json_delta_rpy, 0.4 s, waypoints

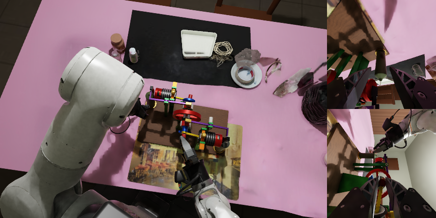R 326 14 156, 59 81 0, 0 0 100, 14. L 381 233 119, 56 -7 -83, 14 99 0, 46. Camera 152 -5 960, 28 17 -95, 53 -85 0

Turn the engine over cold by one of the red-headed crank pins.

{"right": {"position": {"x": 0.1, "y": -0.3, "z": 0.0}, "grip": 0.00}, "left": {"position": {"x": 0.0, "y": -0.2, "z": 0.0}}}
